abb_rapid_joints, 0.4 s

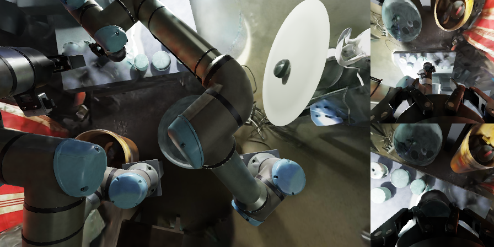R joints 125 -41 50 -99 -91 13, 552 327 595, 0 0 -100, -43 90 0, 72. L joints 73 -127 112 -104 -82 -14, 368 360 902, 49 3 -87, -5 100 0, 87. Camera 132 69 1369, 12 -1 -99, -8 -100 0
T_ROB_R: MoveAbsJ [125.2,-41.1,49.7,-98.8,-90.7,13.3], vmax, fine, tool0;
T_ROB_R: g_MoveTo 71.5;
T_ROB_L: MoveAbsJ [73.2,-126.7,111.5,-103.5,-82.4,-13.9], vmax, fine, tool0;
T_ROB_L: g_MoveTo 87.4;

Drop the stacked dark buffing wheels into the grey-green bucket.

T_ROB_R: MoveAbsJ [123.5,-50.7,58.5,-98.2,-90.7,11.7], vmax, fine, tool0;
T_ROB_R: g_MoveTo 31.4;
T_ROB_L: g_MoveTo 87.5;
